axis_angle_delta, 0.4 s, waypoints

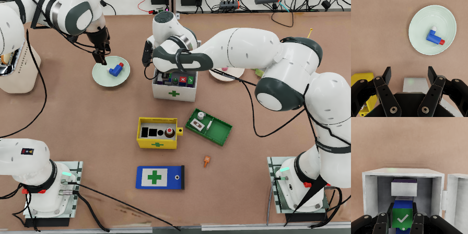R 453 33 117, 0 1 -100, 99 -13 0, 33. L 457 286 259, 0 0 -100, 99 -13 0, 74. Camera -231 7 1070, 44 -1 -90, -3 -100 0

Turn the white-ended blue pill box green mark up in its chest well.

right position: 0.0 0.0 -1.6; rotation: 0.76 0.64 -0.07 0.1; gripper: 0.0
left gripper: 7.4
